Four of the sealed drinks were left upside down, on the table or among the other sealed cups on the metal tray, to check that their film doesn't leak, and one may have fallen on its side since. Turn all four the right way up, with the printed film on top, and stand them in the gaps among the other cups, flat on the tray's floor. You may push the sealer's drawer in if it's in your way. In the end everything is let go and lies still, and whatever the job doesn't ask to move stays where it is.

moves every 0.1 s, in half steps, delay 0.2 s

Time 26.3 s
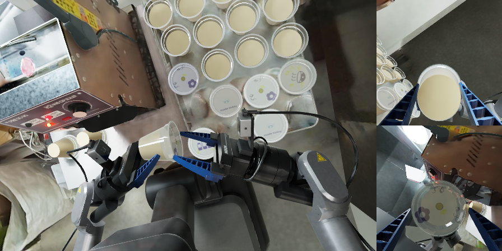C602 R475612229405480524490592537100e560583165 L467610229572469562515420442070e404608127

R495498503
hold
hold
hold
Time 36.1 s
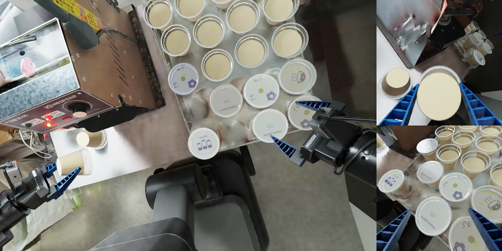C602 R535639241433566533557518580100e571558163 L393635208562551559577447465070e358570110

R402456478484508562500 L619456528517504446490e566594519
R409458473484502562500 L619456530515502446490
R416462470486498563500 L618456532513500445490
R420462469486494563500 L618456532511498445490
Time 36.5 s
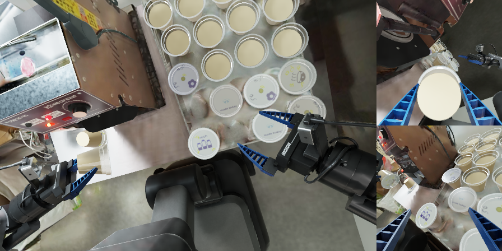C602 R514630236413535533548551571100e565569159 L417626214578516561551427455070e369587113

R426464470488490561500 L614458531509498447490
R430466470490490559500 L611460528508498451490
R428470472494490552500 L599464526504498462490
R425470474496492546500e470546521 L589468523502498474490
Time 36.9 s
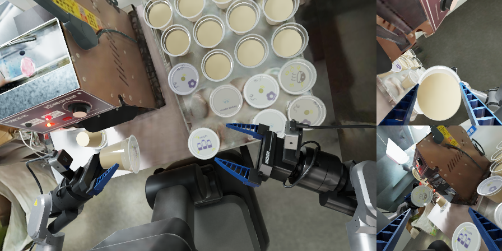C602 R500623229404501527520571567100e560580160 L438618220577485562525417450070e384600118

R433476479499494530500e482526513 L572476520501500484490
R437488477499494516500 L561480514500502490490
R452492486501498508500 L547484512
R463496492 L537484508
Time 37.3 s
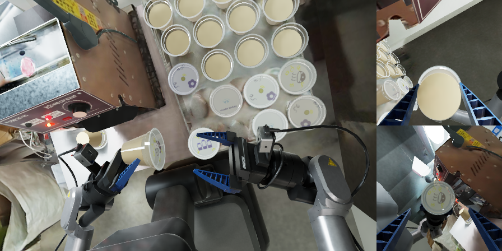C602 R484617223407472522492576565100e554589163 L457612226571469564509415449070e399606123

R480498497e507496505 L520488503
R494498499e511494508 L508492499e489502504
L504496499e487500504
L507496495
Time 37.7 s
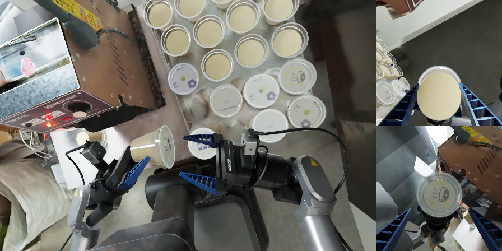C602 R478616222407469522490575565100e553590163 L462610227570468564508415449070e401607124

L505496497
L504496499
L502498498
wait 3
R487490506
R475480514
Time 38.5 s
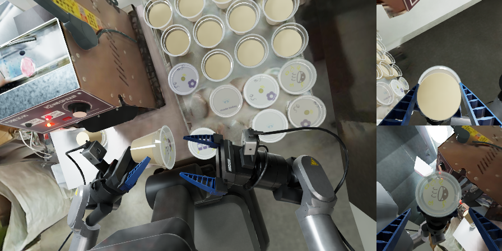C602 R478616222407469521490575565100e553590163 L463609227571468563507415448070e400607125

R468474519
R464472522
R468476519
R475482514e508498513
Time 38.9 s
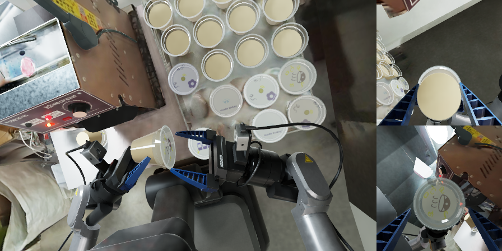C602 R473612225407469522490576565100e553590163 L463609227571468563507415448070e400607125

R487492506e508496511
R496498499
hold
hold
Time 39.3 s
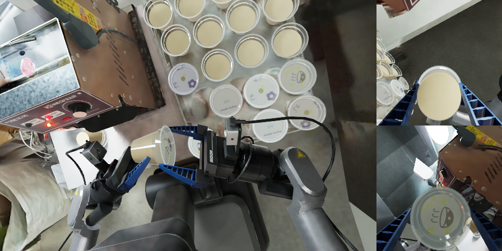C602 R469609228407469521490575565100e554590165 L463609227571468563507415448070e400607125

R500502500500500500460
R500502500500500500460
R500500500500500500460
R500500500500500500460
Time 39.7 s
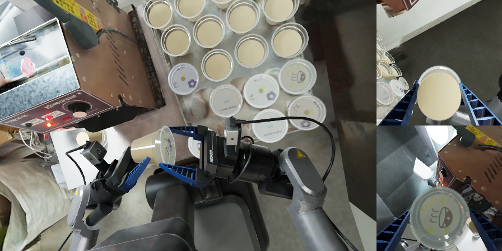C602 R469609228407469521490575565097e554590165 L463609227571468563507415448070e400607125

R500500500500500500460
hold
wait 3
L500500500500498500532
L500500500500498500532
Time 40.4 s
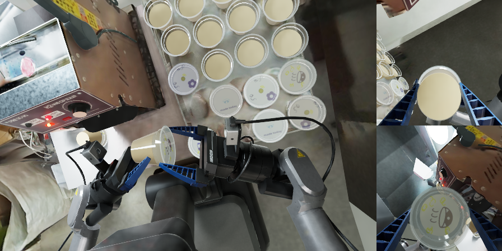C602 R469609228407469521490575565097e554590165 L463609227571468563507415448070e400607125

L502500500500500498526
L502498500500500498507
hold
hold
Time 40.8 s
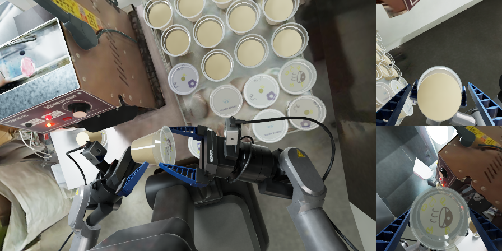C602 R469609228407469521490575565097e554590165 L463609227570467563507415448100e400607125

hold
R518500503 L487502492
R534500506 L474506486
R537510512513488492490 L453514478499500504500
R532518515525478486490 L440518472e459484481
R520518524535470482490 L422528471497498516500
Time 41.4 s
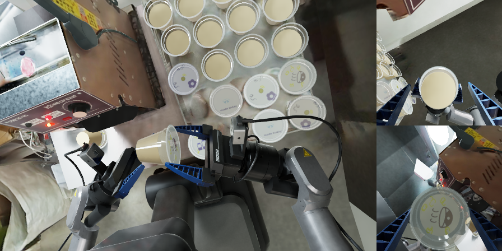C602 R473609228407469519489574566097e556589168 L460610225570467563507415448101e398606123

R509520520540466478490 L409540473493498527500
R502520523542464477490e522486615 L408540479491496541500
R499522520542462477490e515478616 L412542481490494551500
R497524518542460477490 L416540482489494553500
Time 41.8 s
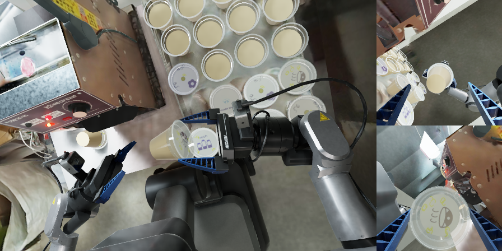C602 R476614231402482492482558580097e559589185 L444616219573479565520415451101e387600117

R497522520542462479490 L418540482489496553500
R496520522542462479490 L418538482489496553500
R497520520542462479490e495458592 L416538482489496553500e451432476
R496520522542464479490e494450588 L418538482489496553500e454430482
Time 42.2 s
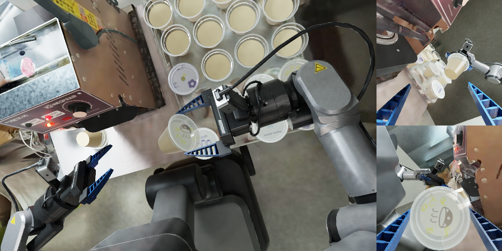C602 R476620234408505462467537587097e560585206 L426625216572513568552425459101e372587110

R499522520540462476490 L415538484489494553500
R497520520542462479490 L418538482489496553500
R495518519544462479490 L418538482489498553500
R497520520542462479490e480452562 L420536483489498553500
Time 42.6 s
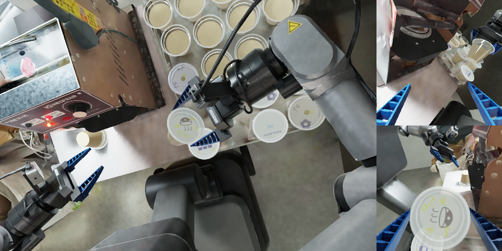C602 R476625237424534445448518583097e558578222 L408633213558544569579448467101e362572108

R497518520542462479490e478448561 L424536481489498553500
R499520520540462478490 L424538481492500551500e538522466
R495516519537464482490 L411540489492494551500e555550458
R493514515533470483490 L423534498494492534500
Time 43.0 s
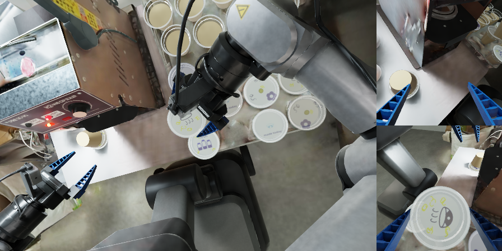C602 R476630241448562442428505569097e554570233 L393641209537567565593477471101e353560110

R494512513529474484490e480462533 L441532502496498522500
R496510510524476490490e483458532 L452536506498500514500
R502508514522480489490 L468536511499498506500
R498506510515486492490 L483528515
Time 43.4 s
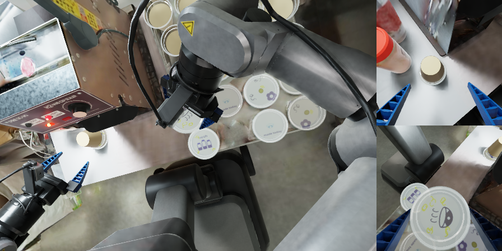C602 R476634243469580449415501553097e549565240 L378649208518576562597498474101e360567107

R495504505511490494490 L495520517
R498502502507494497490e494478511 L500510510
Re499480508 L497504504
R501500504 L496502501
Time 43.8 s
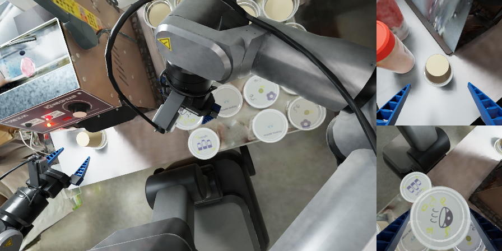C602 R476635245478586455411501546097e546563243 L376654210516577562597499475101e359571109

hold
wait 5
R500514500 L501510506
R500528500 L504520515
R503548494 L506532525
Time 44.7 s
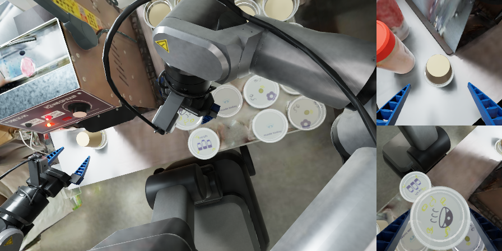C602 R476636245478587456410500544097e546561244 L375655211516577562597500475101e359572110

R503562494e489514502 L507538532
R501568492e487514504 L508540536
R503566496 L510540536
R501556496 L509534532
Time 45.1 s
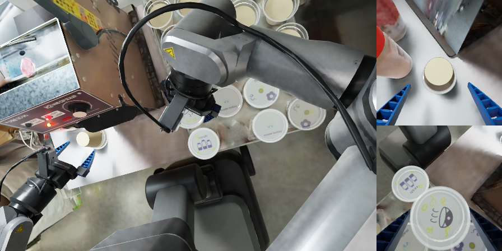C602 R476646245478587456410500544097e544564244 L376662216516577562597500475101e361580114

R503550494 L508530526
R501538494 L507522519
R501528494 L506516515
R501514496 L503508509
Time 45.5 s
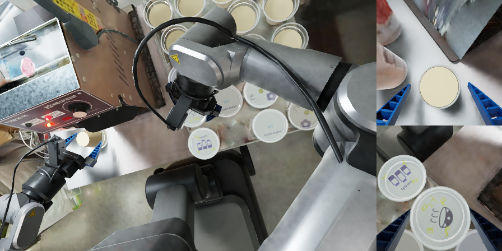C602 R476656245478587456410500544097e542568244 L378668221516577562597500475101e362587119

R502506498 L501502504
hold
R501502496
R501500496
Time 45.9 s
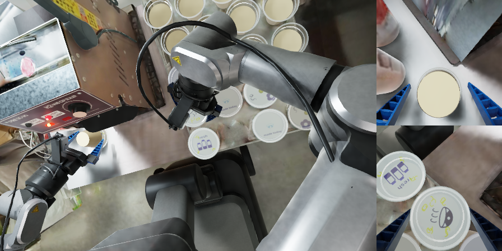C602 R476659245478587456410500544097e541570243 L378670223516577562597500475101e363589121

R501500496
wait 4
R498502500 L500500500500500500460
R498504502 L500500500500500500460
R498506502 L500500500500500500460
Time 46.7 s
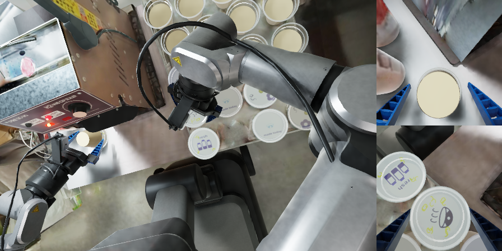C602 R476660245478587455410500544097e541570243 L379670223516577562597500475101e363589121

R500506502 L500500500500500500460
R500506502 L500500500500500500460
R502506502 L500500500500500500460
R502506502
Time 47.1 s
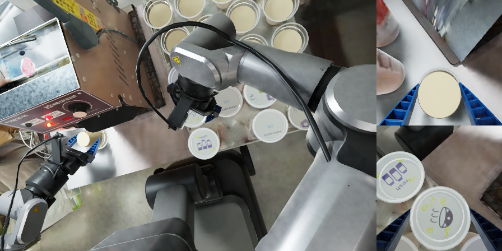C602 R475660245478587455410500545097e540570243 L379670223516577562597500475069e363589121

R500500500
hold
hold
hold
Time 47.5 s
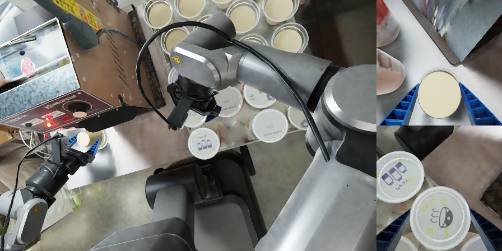C602 R475660245478587455410500544097e540571243 L379670223516577562597500475069e363589121

hold
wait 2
R500500502500500500514 L501490494
R500500502500500500505 L504482488
L507468483
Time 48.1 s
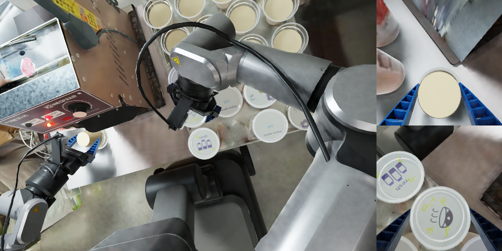C602 R475661245478587455410500544097e540571243 L379670223516577562597500475069e363589120

L508458477
R505484509 L520448475501502496490
R508468515 L533442473501502492490
R509448518496514510500 L551440476503506482490
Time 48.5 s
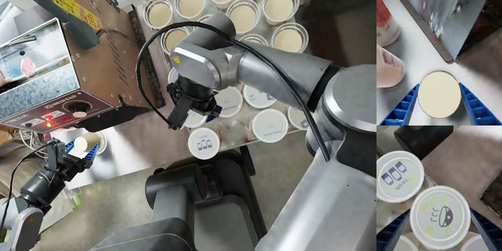C602 R475660245478587455410500545100e541570243 L381663219517577562597499475069e363585116

R508436513491526517500e551458484 L564442478504510474490
R510446502484540522500e564464468 L567448487506512466490
R504456488480550523500 L570454491506514461490
R508464479474552520500 L570462493506514461490e466472523
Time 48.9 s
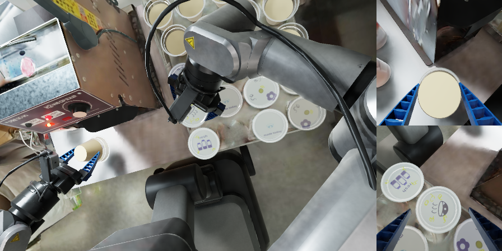C602 R476649248464582455418495556100e547564241 L393652214532571562594484470069e359576113

R506466477470550519500 L572464496506512461490e496506510
R504468474467550519500 L577462502507510459490
R505470472465548517500 L578462505509510459490
R505472470461546514500 L579456511511508459490
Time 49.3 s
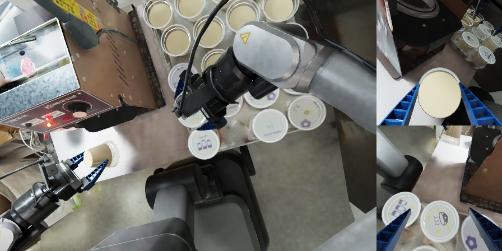C602 R475641245438567459441496581100e558560233 L407644213555557561584463460069e353571116

R505470470457544515500 L576454517512506462490
R505470470457540517500e527508450 L576452519514508462490
R507472473454538519500e525514449 L576452521512506462490
R507470471452536522500 L575452525512504463490
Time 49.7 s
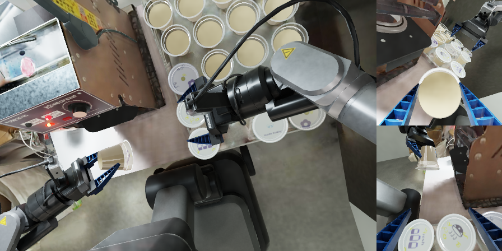C602 R475632240416544469474518595100e566559222 L425635215574531559564442450069e364584116

R511474471452532522500 L577452523512504463490
R512476474453530525500 L573450526512500463490e570556520
R514474476453530529500 L572450528512500465490e576552521
R520476477454530533500 L566452527511498467490
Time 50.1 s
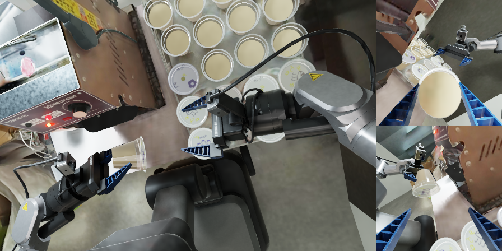C602 R476626235405523479491544589100e570561214 L439626218581508558548433443069e373595119

R522480477456530533500 L561454526511496469490
R526486480458528534500 L555460523507496473490
R529488483462528536500 L551462523506498477490
R529488484469526531500e489544433 L543466519505496481490
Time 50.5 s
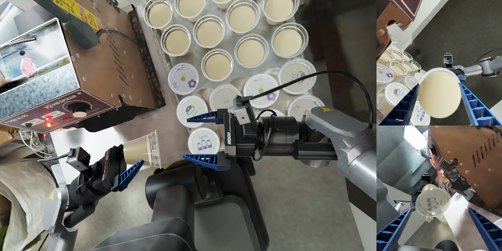C602 R480619231400492499494572569100e571569203 L455616225578482560531428438069e389605123

R529488484473522528500e488536435 L538470518505496481490
R515484482480520523500 L530476515503496482490
R500484478485516520500 L526478512502498486490e512506514
R485486481492508513500 L521482509502498490490e498504512
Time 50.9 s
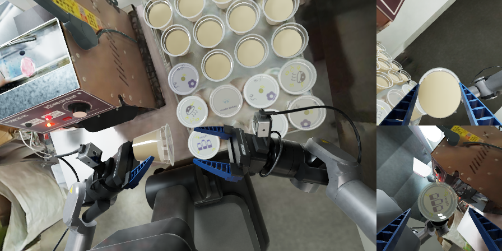C602 R485616228406472520486583554100e569577191 L463610229573469561522426436069e398608127

R476494488495502503500 L517488507501498494490
R485498495 L508494503
R494498497 L502496500
hold
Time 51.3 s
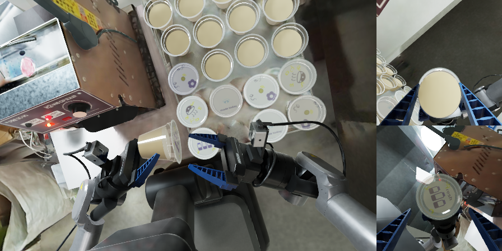C602 R482614225409467526483585551100e568579187 L467607230571465562519426436069e400609129

hold
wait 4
R490494509
R479486519
R471478526
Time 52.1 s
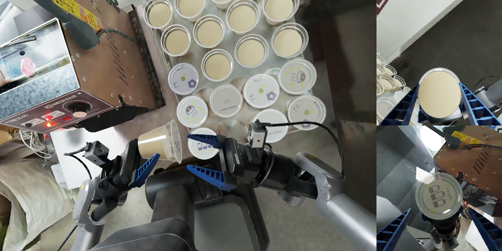C602 R481614225409467526484585550100e568579187 L467607230570464562519426436069e401609129

R467474529
R474478524
R481482519
R490490513e497504495
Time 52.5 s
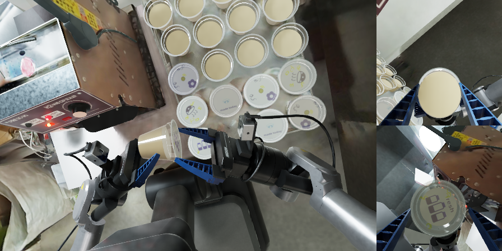C602 R476610229409467527484585550100e568578188 L467607230570464562519426436069e401609129

R497494506e497504493
hold
hold
hold
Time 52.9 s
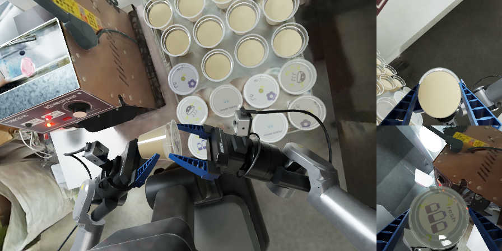C602 R474608231409467526483585550100e568579188 L467607230570464562519426436069e401609129

hold
R500500500500500500460
R500500500500500500460
R500502500500500500460
R500502500500500500460
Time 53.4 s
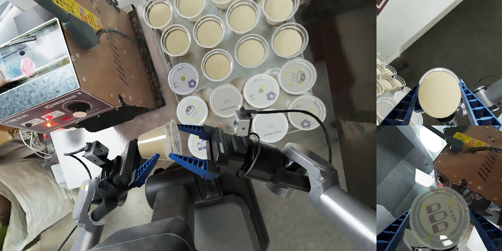C602 R474608231409467526483585550096e568579188 L467607231570464562519426436069e401609129

R500502500500500500460
R500502502
R500502502
R500500500
R500500500
hold
L500498500500502498533
L500498500500502498533
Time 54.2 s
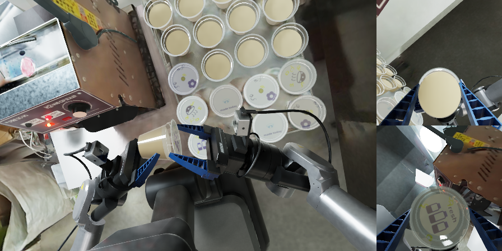C602 R474608231410466526483585550096e568579188 L467607231570464562519426436069e401609129

L500502502500500500527
L497506504498498502507
L498506502
hold
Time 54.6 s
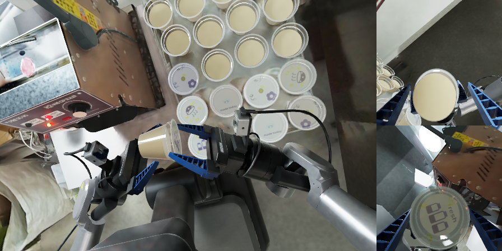C602 R474609232409467526484585550096e568579188 L467606230570463561518426435100e401609129

hold
R518502503 L496502497
R536504506502500498490 L494502497
R541518507511492482490 L488502496
R540526505520482467490 L485502495e474498500
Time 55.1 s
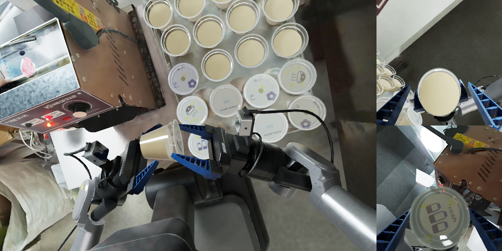C602 R476608232410466526483585551096e569577189 L467607230570464562518426436101e400609129

R532528503529476458490 L481502495e470496497
R524528504538476456490 L485502491
R518526503541474458490e515444535 L481502491
R516526501543472460490 L475504490
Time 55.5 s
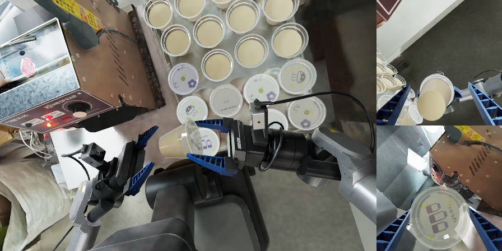C602 R483614232401487510496578563096e573568196 L464608229570464562518425436101e397608128

R518526501546472465490 L471504489
R518526499548470467490 L469504489
R518524501549468472490 L470506487
R520520501549466476490 L472506487e477492492
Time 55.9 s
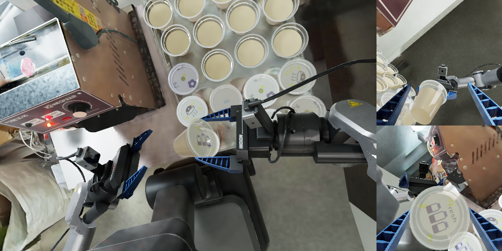C602 R487619231401512492500557582096e575558202 L461608227570464561518426436101e395607126

R522520504546464477490 L473506490e477492492
R524520502544460477490 L475508490
R524518502544458479490 L475506490
R522514504542456481490 L475508490
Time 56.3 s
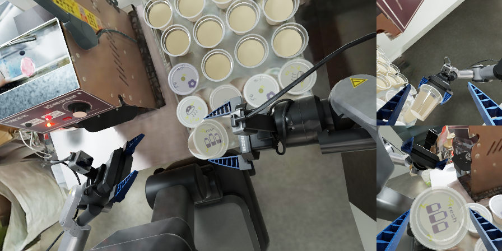C602 R492625230412539474482524595096e574548209 L455609223570464561518426435101e391606124

R522514504538454480490e492480521 L479506492
R521514506538452478490e493484519 L479506492
R519512505534452477490 L481506493
R517510505530452479490 L481506495
